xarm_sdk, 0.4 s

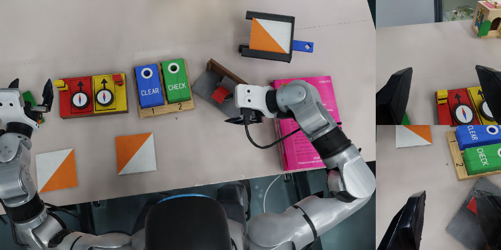R 286 -114 142, 11 75 -65, 99 -12 3, 46. L 371 303 206, 96 -12 -25, -13 -99 1, 64. Camera 81 0 921, 22 -2 -97, -10 -100 0
right.set_servo_cartesian([286.3, -113.6, 142.4, 177.6, -49.1, 84.9])
right.set_gripper_position(475)
left.set_servo_cartesian([371.4, 303.0, 205.5, 178.8, -75.2, -6.0])
left.set_gripper_position(654)

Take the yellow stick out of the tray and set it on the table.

right.set_servo_cartesian([286.3, -113.5, 142.3, 177.6, -49.1, 84.9])
right.set_gripper_position(488)
left.set_servo_cartesian([372.1, 303.4, 179.6, 178.8, -75.4, -6.1])
left.set_gripper_position(468)
